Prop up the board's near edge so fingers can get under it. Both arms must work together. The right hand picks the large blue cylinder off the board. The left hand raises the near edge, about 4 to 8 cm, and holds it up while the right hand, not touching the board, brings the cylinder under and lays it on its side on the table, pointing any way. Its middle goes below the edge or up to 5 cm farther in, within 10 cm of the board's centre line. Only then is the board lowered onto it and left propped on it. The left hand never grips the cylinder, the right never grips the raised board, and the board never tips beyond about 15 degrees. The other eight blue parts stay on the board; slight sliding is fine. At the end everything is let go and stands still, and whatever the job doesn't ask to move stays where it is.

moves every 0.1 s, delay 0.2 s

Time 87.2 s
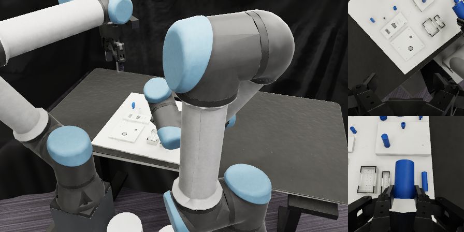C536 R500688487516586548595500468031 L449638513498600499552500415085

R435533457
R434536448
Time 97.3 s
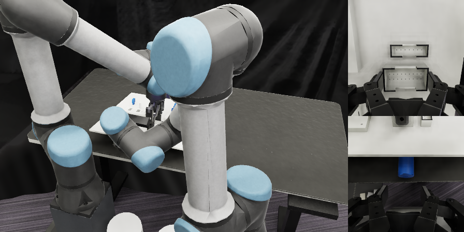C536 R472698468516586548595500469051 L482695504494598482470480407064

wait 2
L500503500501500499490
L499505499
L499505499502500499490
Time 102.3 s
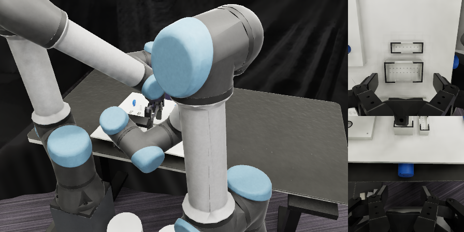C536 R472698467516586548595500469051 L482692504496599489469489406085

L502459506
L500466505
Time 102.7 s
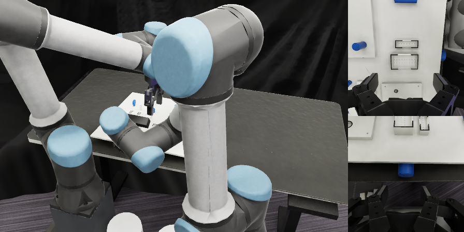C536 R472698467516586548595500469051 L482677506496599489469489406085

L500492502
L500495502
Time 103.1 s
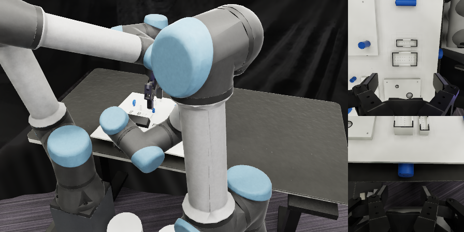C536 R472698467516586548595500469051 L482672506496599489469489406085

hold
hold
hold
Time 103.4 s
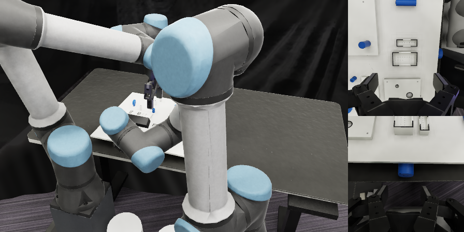C536 R472698467516586548595500469051 L482672506496599490469489406085

hold
hold
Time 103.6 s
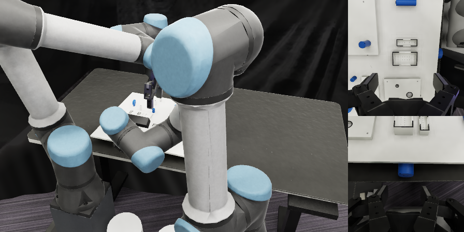C536 R472698467516586548595500469051 L482671506496599490469489406085

hold
hold
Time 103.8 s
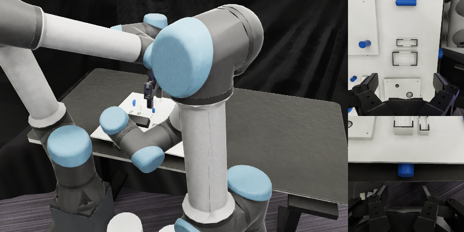C536 R472698467516586548595500469051 L482671507496599490469489406085

hold
hold
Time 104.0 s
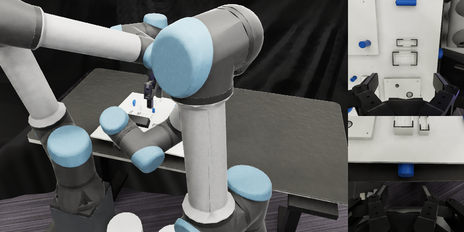C536 R472698467516586548595500469051 L482671507496599490469489406085

hold
hold
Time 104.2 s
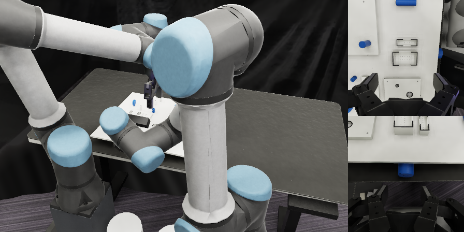C536 R472698467516586548595500469051 L482671507496599490469489406085

hold
hold
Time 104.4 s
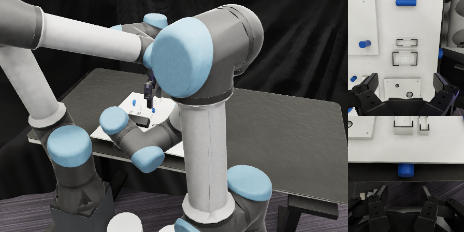C536 R472698467516586548595500469051 L482671507496599490469489406085

hold
hold
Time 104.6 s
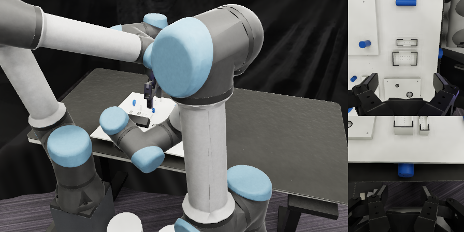C536 R472698467516586548595500469051 L482671507496599490469489406085

done
